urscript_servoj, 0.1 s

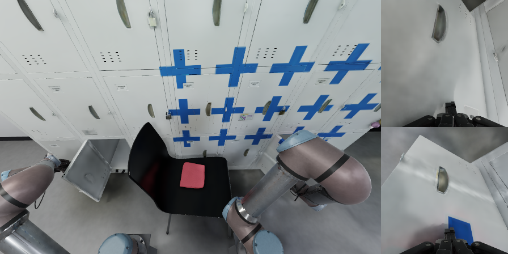R joints 33 -62 130 -196 -77 -17, 487 -686 51, 53 -38 -75, 57 82 -1, 0. L joints 143 -42 78 -111 -147 105, 485 796 62, 58 -62 -52, 70 71 -6, 0. Camera -51 -15 982, 68 1 -73, -1 -100 -2
servoj([0.5806, -1.0813, 2.2604, -3.4252, -1.3362, -0.2930]) # right
rq_move(255) # right
servoj([2.4961, -0.7341, 1.3682, -1.9338, -2.5595, 1.8298]) # left
rq_move(255) # left

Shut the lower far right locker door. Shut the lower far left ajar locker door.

servoj([0.5594, -1.0594, 2.2263, -3.4218, -1.3098, -0.3166]) # right
rq_move(254) # right
servoj([2.4825, -0.7950, 1.5130, -2.1309, -2.5712, 1.7180]) # left
